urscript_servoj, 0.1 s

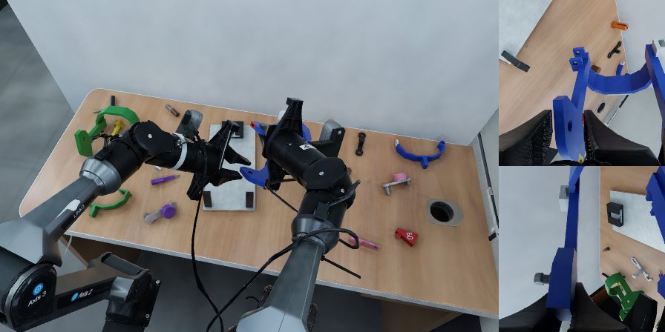R joints -14 56 -42 60 48 40, 278 -64 261, 73 50 -45, -57 10 -81, 10. L joints -15 62 -41 -47 47 -39, 235 -19 193, 40 -64 -66, 60 -37 71, 28. Camera -178 -117 807, 56 11 -82, 20 -98 1
servoj([-0.2443, 0.9689, -0.7350, 1.0452, 0.8377, 0.7025]) # right
rq_move(227) # right
servoj([-0.2546, 1.0836, -0.7171, -0.8129, 0.8210, -0.6752]) # left
rq_move(176) # left

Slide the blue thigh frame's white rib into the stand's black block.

servoj([-0.2256, 0.9908, -0.7153, 1.1495, 0.7828, 0.7352]) # right
rq_move(255) # right
rq_move(180) # left
